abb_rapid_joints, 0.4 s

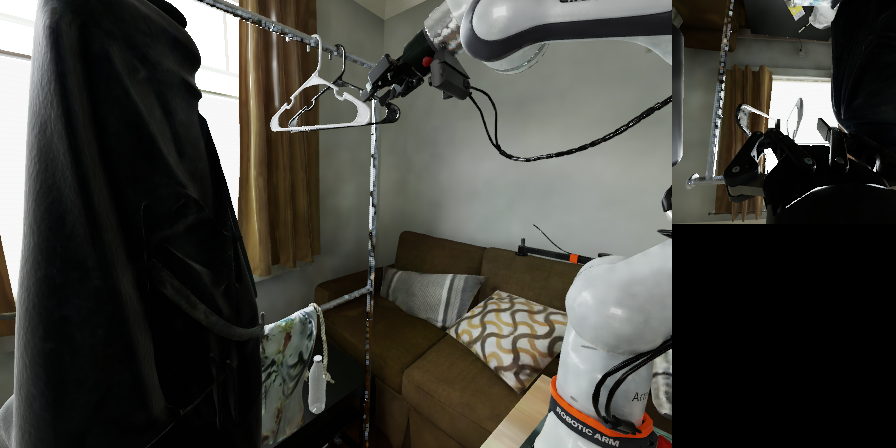R joints 8 -50 8 -130 2 142 4, 427 140 1007, 87 16 -47, -18 98 0, 66. Camera -82 613 833, 80 -58 -17, -58 -81 0
MoveAbsJ [7.6,-50.2,7.7,-129.7,1.6,141.6,3.8], vmax, fine, tool0;
g_MoveTo 66.1;

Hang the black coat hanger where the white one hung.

MoveAbsJ [12.0,-54.7,0.6,-130.1,2.5,136.9,-3.6], vmax, fine, tool0;
g_MoveTo 66.3;
